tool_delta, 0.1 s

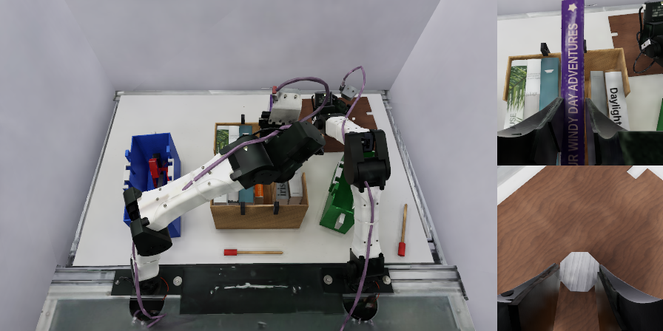R 343 901 755, 60 46 66, 74 1 -68, 32. L 62 591 450, 2 33 94, 100 5 -4, 22. Camera 944, 0 86 51, 100 0 0

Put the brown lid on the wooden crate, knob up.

R500500500500500500468 L501496501505506496478
